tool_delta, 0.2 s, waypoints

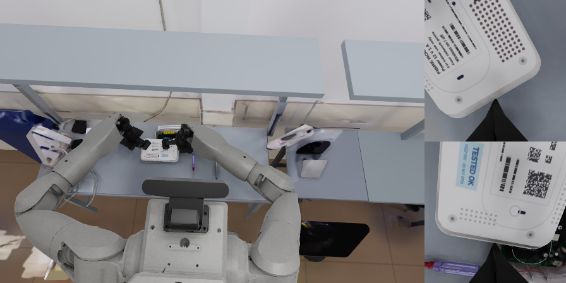R -124 1321 504, -23 97 -4, -21 0 98, 0. L -330 1303 511, 20 97 -15, -53 -2 -85, 0. Camera 1372, 2 92 38, 100 -2 0

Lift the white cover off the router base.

R561463508500504500500 L496551502501502503500
